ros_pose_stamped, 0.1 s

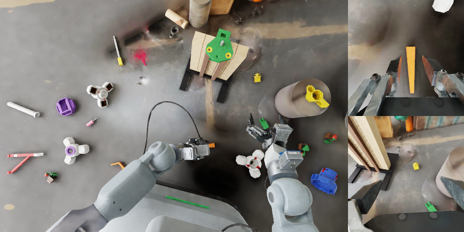R 411 -203 220, 78 13 -61, 17 -99 0, 101. L 240 -53 36, 20 -60 -77, -94 -33 1, 38. Camera 289 69 967, 5 7 -100, 23 -97 -5
right_pose: {position: {x: 0.4106, y: -0.2025, z: 0.2203}, orientation: {x: -0.894, y: -0.076, z: -0.441, w: 0.036}}
right_gripper: {position: 0.1014}
left_pose: {position: {x: 0.2403, y: -0.0532, z: 0.0363}, orientation: {x: 0.768, y: -0.543, z: 0.274, w: 0.200}}
left_gripper: {position: 0.0379}

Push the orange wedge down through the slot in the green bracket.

left_pose: {position: {x: 0.2429, y: -0.0593, z: 0.0256}, orientation: {x: 0.769, y: -0.543, z: 0.273, w: 0.199}}
left_gripper: {position: 0.0373}
